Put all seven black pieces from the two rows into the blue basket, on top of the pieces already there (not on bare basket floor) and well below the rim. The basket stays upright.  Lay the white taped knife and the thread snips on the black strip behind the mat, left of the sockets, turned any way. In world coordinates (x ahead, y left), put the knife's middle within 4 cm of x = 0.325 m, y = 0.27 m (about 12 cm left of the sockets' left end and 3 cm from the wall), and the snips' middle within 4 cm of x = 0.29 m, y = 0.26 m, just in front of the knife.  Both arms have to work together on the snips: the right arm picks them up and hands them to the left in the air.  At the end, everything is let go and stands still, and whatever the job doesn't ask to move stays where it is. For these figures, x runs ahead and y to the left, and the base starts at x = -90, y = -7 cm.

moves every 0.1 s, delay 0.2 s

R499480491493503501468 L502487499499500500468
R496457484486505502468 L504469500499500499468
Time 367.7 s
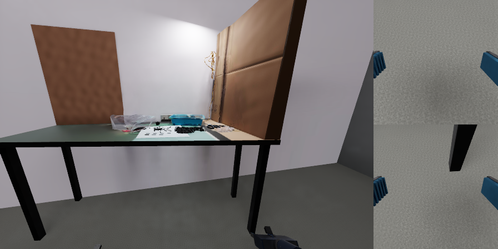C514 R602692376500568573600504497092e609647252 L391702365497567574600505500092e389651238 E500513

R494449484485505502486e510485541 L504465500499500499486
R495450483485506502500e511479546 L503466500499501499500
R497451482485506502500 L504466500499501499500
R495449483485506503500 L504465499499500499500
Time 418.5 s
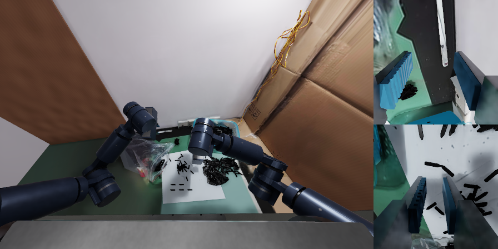C553 R509661315497599512490512401016e572606281 L455654358509593537502463593040e414618282 E500551

R494525424493495497500e495511486
R499515453496498498500e497506492
R501505483e499502497
R500501497
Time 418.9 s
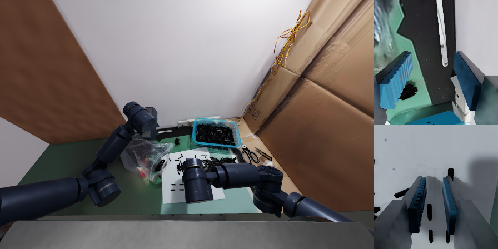C553 R502673280500600501496501400016e570611275 L455654358509593537502463593040e414618282 E500551

hold
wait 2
R500502501
R500504503
R499504502
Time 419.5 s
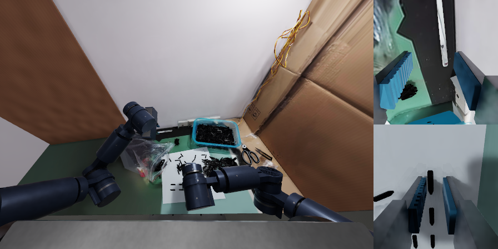C553 R502674278500600500496500400016e570612274 L455654358509593537502463593040e414618282 E500551

R500505501
R500505500
R500504500
hold
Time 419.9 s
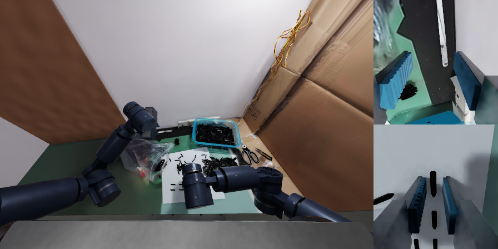C553 R502676278500600500496500400016e570612274 L455654358509593537502463593040e414618282 E500551

hold
R500500499500499500484
R500500500500499500484
hold
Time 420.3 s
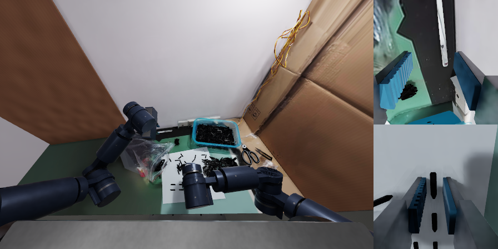C553 R502677278500600500497500400005e570612274 L455654358509593537502463593040e414618282 E500551

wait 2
R505484512501501500496
R510469525502502501496
R514469533503502501496e513483523
R516473537503502501496e515483523
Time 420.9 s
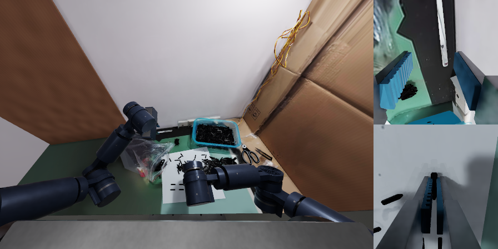C553 R504672282500600501496501400004e571611276 L455654358509593537502463593040e414618282 E500551

R516474539503502501496
R516475539503502501496
R516475539503503501496
R516474538503503501496
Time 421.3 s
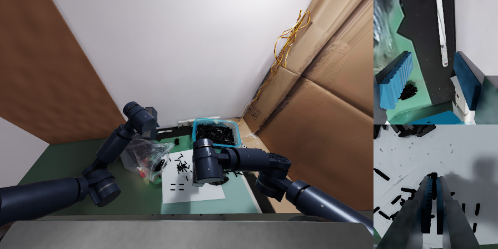C553 R511660298499600506493506400004e577604285 L455654358509593537502463593040e414618282 E500551

R516474538503502501496e508492508
R516474539504502501496e506493506
R515475537503502502496
R515474538503502502496
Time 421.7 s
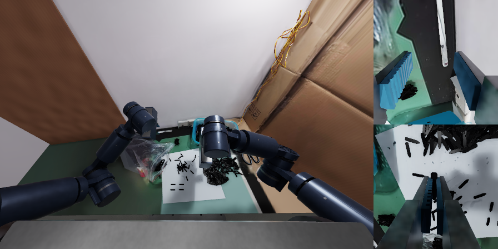C553 R519648316497599511489511401004e582598290 L455654358509593537502463593040e414618282 E500551

R509485522
R502496504e496502498
Re495505497
hold
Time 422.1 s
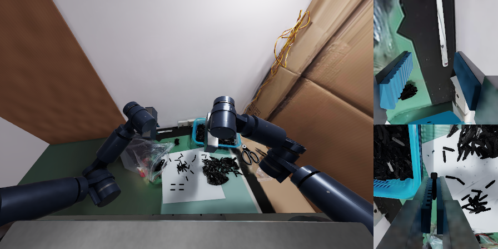C553 R524641326496599514487514402004e585594293 L455654358509593537502463593040e414618282 E500551

hold
hold
R499501506e499500500
R497504520501502503496e498503498
R497509537503504506496e497508495
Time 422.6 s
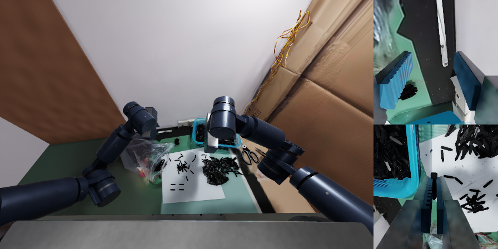C553 R523641327496599514487513402004e584596292 L455654358509593537502463593040e414618282 E500551

R502516550504505506496e496511493
R511525556504505504496e495512492
R521534552504504501496e494513491
R529540544503502499496e495513490
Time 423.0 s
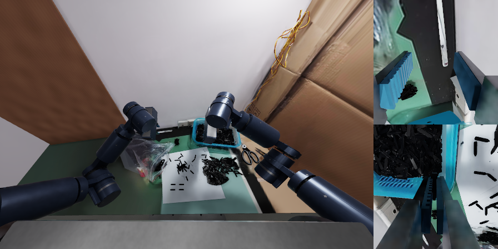C553 R526648347490597520480518404004e582599290 L455654358509593537502463593040e414618282 E500551

R531541532502500497496e495512491
R526536519501500496496e496509493
R516523509500500497496e497505496
R506508503e499502498
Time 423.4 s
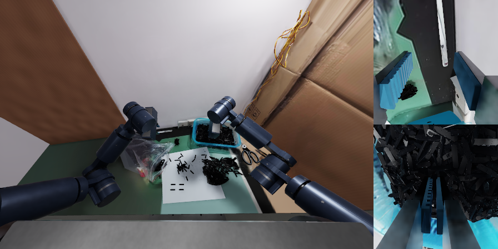C553 R537663361493597523480522404004e580604287 L455654358509593537502463593040e414618282 E500551

hold
hold
hold
hold
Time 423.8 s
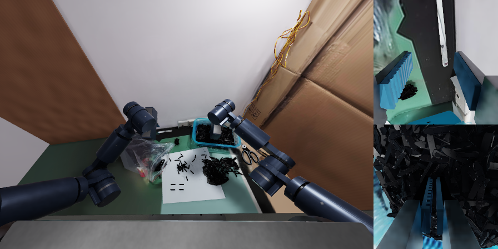C553 R540667362495597523480522404004e580605286 L455654358509593537502463593040e414618282 E500551

R500500500500500500514
R499500500500500500512
R500500500500500500505
hold
hold
